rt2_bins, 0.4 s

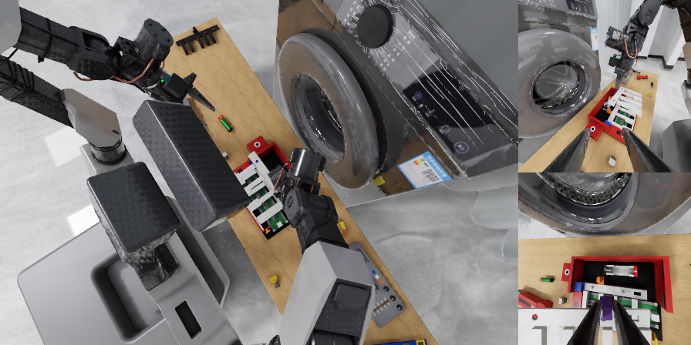R 309 -39 495, 15 29 -95, 7 -96 -28, 9. L 235 195 604, 42 -68 -60, -86 -51 -3, 33. Camera 186 -105 1167, 13 19 -97, 83 -56 0

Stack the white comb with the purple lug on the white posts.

0 140 121 91 80 142 114 255 136 150 110 152 161 171 157
